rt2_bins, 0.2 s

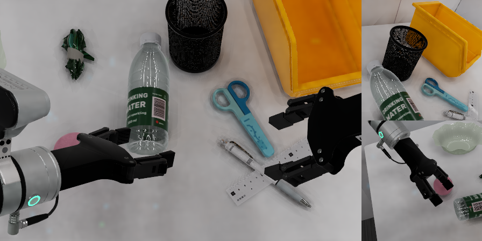R 299 -92 188, 11 67 -73, 95 -28 -12, 58. L 342 57 123, 35 -70 -62, -66 -66 37, 62. Camera 83 45 761, 41 -6 -91, -14 -99 0

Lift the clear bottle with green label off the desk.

0 130 127 132 98 131 129 19 137 130 124 144 145 147 0
